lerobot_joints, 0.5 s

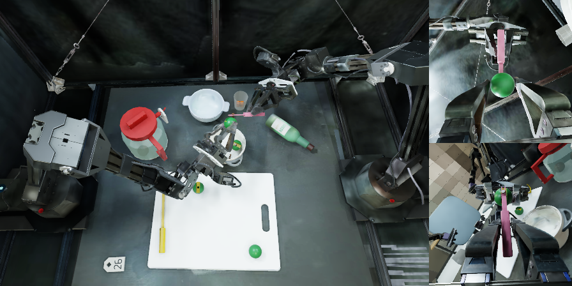R joints -59 26 21 83 93 -92, 188 -98 167, -64 77 -4, 57 43 -70, 13. L joints -3 31 28 -50 -81 155, 145 -34 170, 72 -67 19, 55 38 -75, 35. Camera -223 11 811, 44 0 -90, -3 -100 -1
{"right_j1.pos": -59.1, "right_j2.pos": 25.6, "right_j3.pos": 21.0, "right_j4.pos": 83.1, "right_j5.pos": 93.2, "right_j6.pos": -92.3, "right_grip.pos": 20, "left_j1.pos": -2.9, "left_j2.pos": 31.3, "left_j3.pos": 27.7, "left_j4.pos": -50.1, "left_j5.pos": -81.4, "left_j6.pos": 155.2, "left_grip.pos": 55}

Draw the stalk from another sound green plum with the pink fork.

{"right_j1.pos": -60.4, "right_j2.pos": 25.4, "right_j3.pos": 20.8, "right_j4.pos": 82.4, "right_j5.pos": 93.8, "right_j6.pos": -92.5, "right_grip.pos": 0, "left_j1.pos": -2.9, "left_j2.pos": 31.3, "left_j3.pos": 27.7, "left_j4.pos": -50.1, "left_j5.pos": -81.4, "left_j6.pos": 155.2, "left_grip.pos": 49}
